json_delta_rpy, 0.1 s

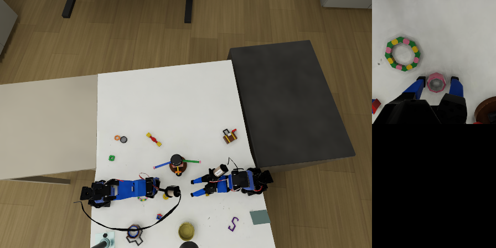R 1 -66 61, 3 98 -19, 86 -12 -49, 47. L 13 97 13, 0 2 -100, 95 -32 -1, 42. Camera -25 -43 894, 33 -1 -94, -8 -100 -1

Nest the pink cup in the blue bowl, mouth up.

{"right": {"grip": 0.42}, "left": {"position": {"x": -0.1, "y": -0.2, "z": 0.4}, "rotation": {"roll": -0.2, "pitch": 0.0, "yaw": 0.0}, "grip": 0.38}}
